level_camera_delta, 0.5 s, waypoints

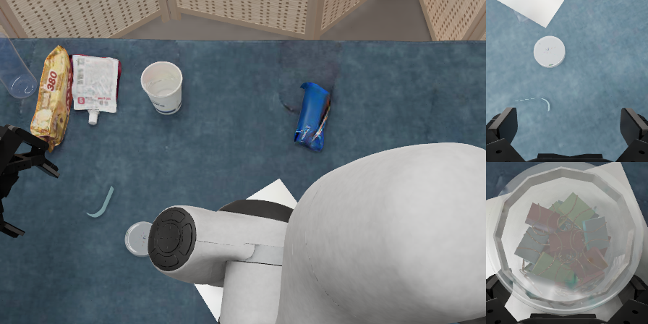R 50 862 185, 39 91 11, 27 0 -96, 85. L -291 711 243, 35 93 -11, -42 5 -91, 85. Camera 896, 0 92 39, 100 0 0

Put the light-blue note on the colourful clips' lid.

R483447494500500500501 L512534518510541506499
